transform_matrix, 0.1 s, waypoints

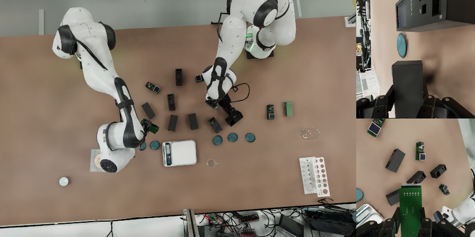R 486 -173 316, -45 35 -83, -71 43 56, 35. L 436 309 39, 69 46 -55, -47 -30 -83, 44. Camera 584 -39 1525, -11 1 -99, 7 100 0
right matrix: -0.548 -0.708 -0.446 0.486 -0.835 0.428 0.346 -0.173 -0.054 0.562 -0.825 0.316; gripper: 0.035
left matrix: 0.550 -0.468 0.692 0.436 -0.835 -0.298 0.462 0.309 -0.011 -0.832 -0.555 0.039; gripper: 0.044

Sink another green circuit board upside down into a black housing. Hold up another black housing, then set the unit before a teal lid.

right matrix: -0.483 -0.776 -0.405 0.472 -0.859 0.331 0.390 -0.131 -0.169 0.536 -0.827 0.322; gripper: 0.000
left matrix: 0.537 -0.404 0.741 0.442 -0.844 -0.244 0.478 0.306 -0.012 -0.882 -0.472 0.037; gripper: 0.004
